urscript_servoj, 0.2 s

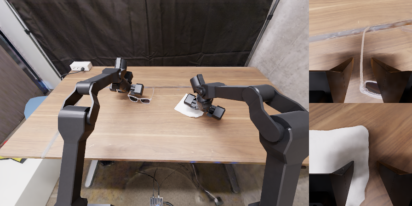R joints 11 122 84 -32 23 44, 469 -224 17, 37 -31 -87, -61 -79 2, 45. L joints -5 141 119 -35 5 6, 599 183 37, 52 -13 -84, -22 -98 1, 34. Camera 28 23 540, 69 2 -73, 2 -100 -1
servoj([0.1939, 2.1306, 1.4671, -0.5668, 0.3931, 0.7740]) # right
rq_move(122) # right
servoj([-0.0892, 2.4664, 2.0740, -0.6154, 0.0799, 0.1088]) # left
rq_move(154) # left

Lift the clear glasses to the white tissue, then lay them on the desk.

servoj([0.1935, 2.1374, 1.4719, -0.5754, 0.3928, 0.7703]) # right
rq_move(128) # right
servoj([-0.0903, 2.4648, 2.0711, -0.6138, 0.0745, 0.1046]) # left
rq_move(158) # left
